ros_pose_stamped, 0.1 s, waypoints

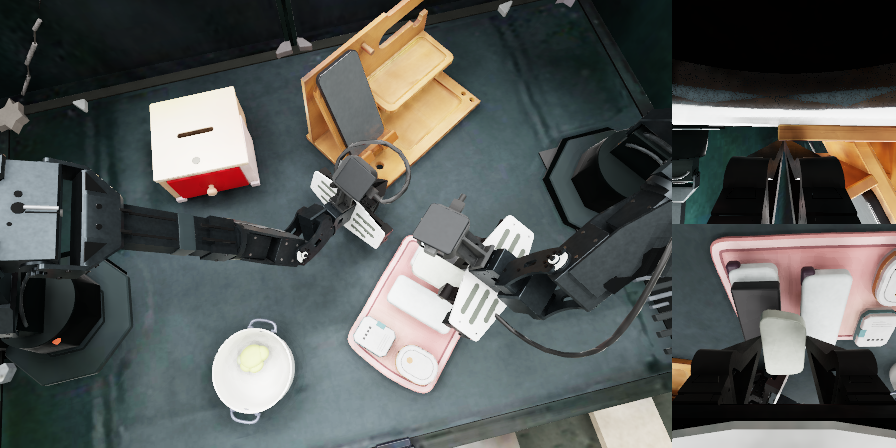R -103 -134 96, 26 25 -93, -69 72 0, 39. L 85 -89 23, 48 -79 -39, 85 52 -1, 0. Camera -181 22 665, 32 -3 -95, -22 -97 -5
right_pose: {position: {x: -0.1031, y: -0.1335, z: 0.0960}, orientation: {x: -0.368, y: 0.912, z: 0.070, w: 0.169}}
right_gripper: {position: 0.0385}
left_pose: {position: {x: 0.0852, y: -0.0885, z: 0.0226}, orientation: {x: 0.403, y: 0.730, z: -0.275, w: 0.479}}
left_gripper: {position: 0.0000}

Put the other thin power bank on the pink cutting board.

right_pose: {position: {x: -0.1253, y: -0.1183, z: 0.0910}, orientation: {x: -0.375, y: 0.909, z: 0.071, w: 0.170}}
right_gripper: {position: 0.0277}
left_pose: {position: {x: 0.0878, y: -0.0769, z: -0.0034}, orientation: {x: 0.410, y: 0.746, z: -0.252, w: 0.460}}
